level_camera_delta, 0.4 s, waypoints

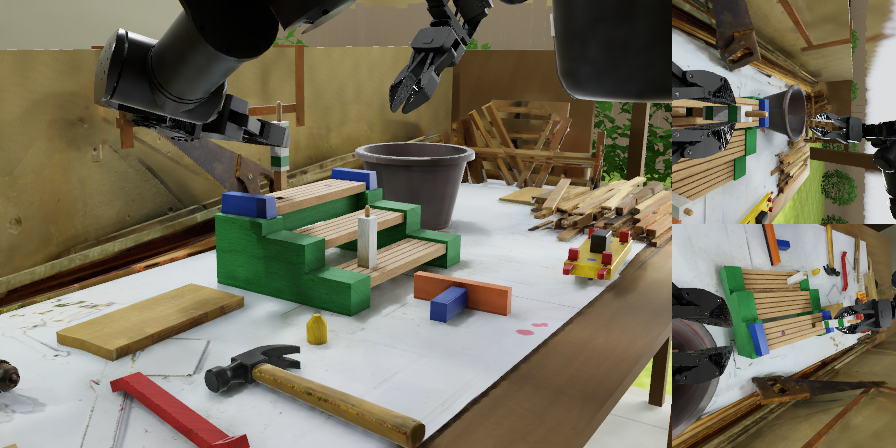R 115 112 1352, -51 75 -43, -65 0 76, 23. L -86 144 1122, 55 34 76, 81 0 -58, 20. Camera 351, 0 23 97, 100 0 0

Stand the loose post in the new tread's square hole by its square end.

R500500500499501500501 L500504500498501501484
